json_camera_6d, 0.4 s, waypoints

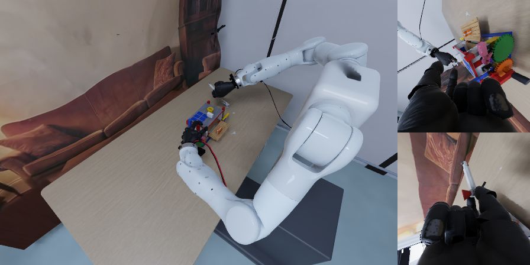R 106 -264 1143, -28 13 95, 89 -32 31, 12, tips 13 -137 185, 8 -159 187, -6 -136 119, 4 -135 105, 26 -135 103. L 27 -30 907, 79 -54 29, -57 -47 68, 32, tips 13 132 192, 17 175 190, -2 143 106, 14 142 90, 40 133 86. Camera 843, 0 -67 -75
{"right": {"position": [0.106, -0.264, 1.143], "rotation": [-0.345, -0.938, 0.023, 0.894, -0.321, 0.311], "gripper": 0.012, "thumb": [0.013, -0.137, 0.185], "index": [0.008, -0.159, 0.187], "middle": [-0.006, -0.136, 0.119], "ring": [0.004, -0.135, 0.105], "little": [0.026, -0.135, 0.103]}, "left": {"position": [0.027, -0.030, 0.907], "rotation": [0.230, 0.703, 0.673, -0.566, -0.466, 0.680], "gripper": 0.032, "thumb": [0.013, 0.132, 0.192], "index": [0.017, 0.175, 0.190], "middle": [-0.002, 0.143, 0.106], "ring": [0.014, 0.142, 0.090], "little": [0.040, 0.133, 0.086]}}

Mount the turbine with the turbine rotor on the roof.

{"right": {"position": [0.114, -0.204, 1.010], "rotation": [-0.353, -0.919, -0.177, 0.725, -0.388, 0.569], "gripper": 0.000, "thumb": [0.013, -0.137, 0.185], "index": [0.008, -0.159, 0.187], "middle": [-0.006, -0.136, 0.119], "ring": [0.004, -0.135, 0.105], "little": [0.026, -0.135, 0.103]}, "left": {"position": [0.038, -0.029, 0.885], "rotation": [0.628, 0.559, 0.541, -0.503, -0.238, 0.831], "gripper": 0.035, "thumb": [0.013, 0.132, 0.192], "index": [0.017, 0.175, 0.190], "middle": [-0.002, 0.143, 0.106], "ring": [0.014, 0.142, 0.090], "little": [0.039, 0.133, 0.086]}}
